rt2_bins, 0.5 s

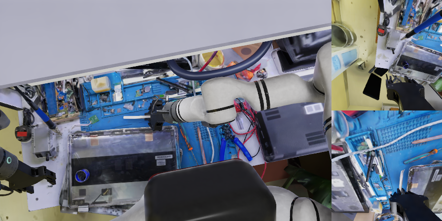R 264 51 45, 14 47 -87, -98 19 -5, 10. L 134 344 156, -38 -6 -92, 18 -98 -1, 53. Camera 147 22 850, 15 -3 -99, -19 -98 0

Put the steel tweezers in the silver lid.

0 113 146 131 128 128 138 255 128 128 128 128 128 128 41
